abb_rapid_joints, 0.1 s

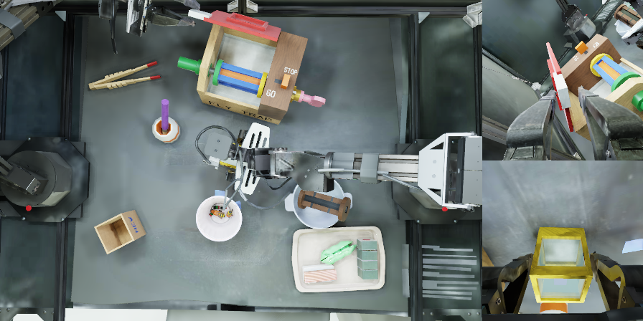R joints -5 18 18 -10 28 20, 55 13 34, 11 41 -90, -96 27 0, 64. L joints 66 21 7 94 -85 -21, 306 92 245, -37 -92 -9, -67 34 -66, 22. Camera -8 -1 910, 6 0 -100, 1 -100 0
T_ROB_R: MoveAbsJ [-5.1,18.2,17.8,-10.1,28.4,19.8], vmax, fine, tool0;
T_ROB_R: g_MoveTo 63.9;
T_ROB_L: MoveAbsJ [66.1,20.7,7.2,93.7,-85.3,-21.2], vmax, fine, tool0;
T_ROB_L: g_MoveTo 21.5;

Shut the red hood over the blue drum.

T_ROB_R: g_MoveTo 64.2;
T_ROB_L: MoveAbsJ [65.3,19.1,12.6,93.9,-83.1,-7.9], vmax, fine, tool0;
T_ROB_L: g_MoveTo 21.2;
